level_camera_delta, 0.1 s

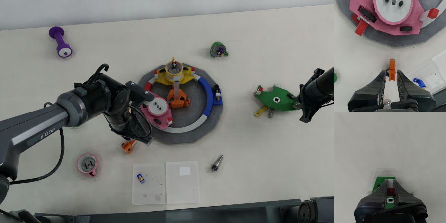R 365 655 332, -8 99 11, -42 7 -90, 10. L -126 613 233, 1 100 2, 79 0 -61, 23. Camera 695, -4 90 43, 100 4 0

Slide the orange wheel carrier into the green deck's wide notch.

R500500500500500500490 L503510498499501501501
